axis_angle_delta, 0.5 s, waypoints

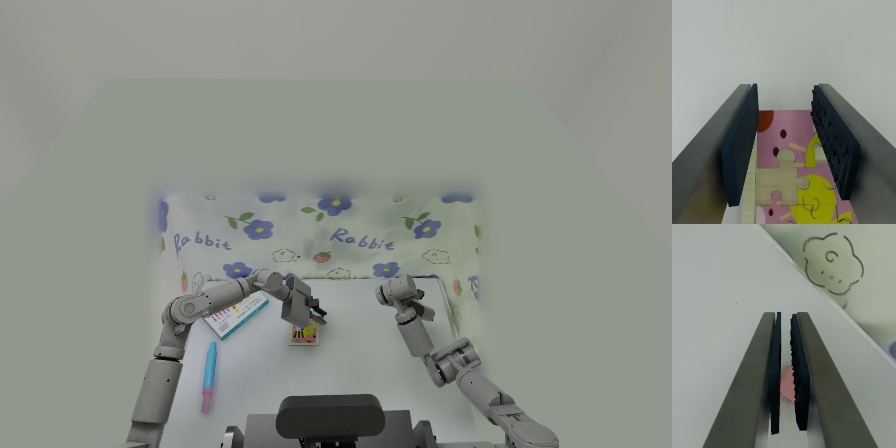R 521 -353 109, 27 -60 -75, -71 -65 26, 5. L 517 12 68, -3 -63 -77, -100 4 1, 27. Camera -101 11 1239, 68 -4 -74, -3 -100 2

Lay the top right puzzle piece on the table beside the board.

right gripper: 0.4
left position: -1.1 -3.0 2.5; rotation: -0.95 -0.23 0.19 2.2; gripper: 2.2
